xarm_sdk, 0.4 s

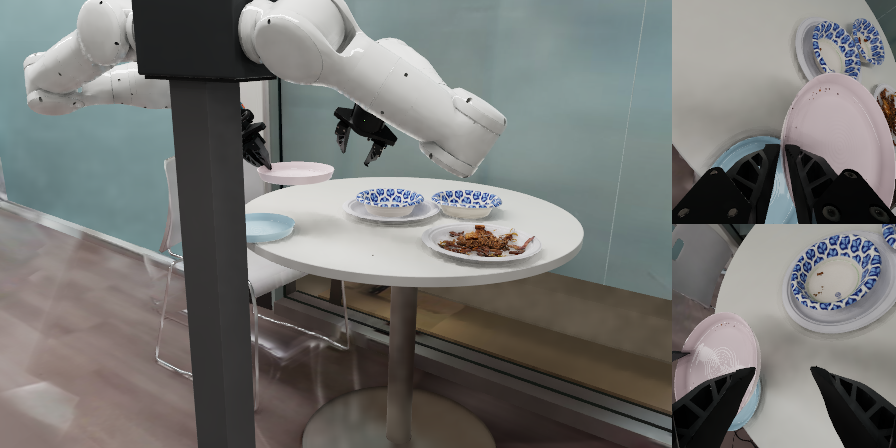R 401 -71 194, 37 48 -80, 23 -88 -42, 49. L 376 167 144, 39 -40 -82, 0 -90 44, 4. Camera -779 -720 444, 82 49 -30, 51 -86 0
right.set_servo_cartesian([401.3, -71.0, 193.9, -151.9, -25.6, 1.4])
right.set_gripper_position(580)
left.set_servo_cartesian([376.2, 167.3, 143.7, 151.8, -20.7, 10.8])
left.set_gripper_position(41)

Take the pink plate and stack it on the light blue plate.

right.set_gripper_position(586)
left.set_servo_cartesian([330.1, 201.6, 121.6, 154.0, -19.4, 12.9])
left.set_gripper_position(0)
